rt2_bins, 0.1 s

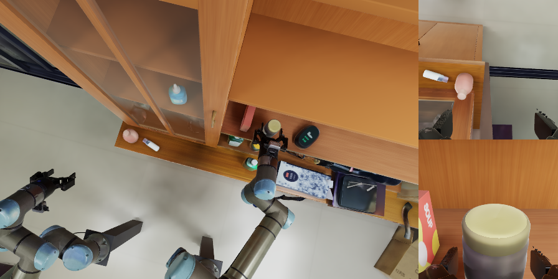R 754 -433 830, 90 -4 -43, -4 -100 0, 78. L 376 374 830, 48 3 -88, -3 100 1, 88. Camera 444 -223 1919, 18 4 -98, 22 -98 0

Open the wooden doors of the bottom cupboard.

0 122 128 128 128 128 128 17 128 128 128 128 128 128 0
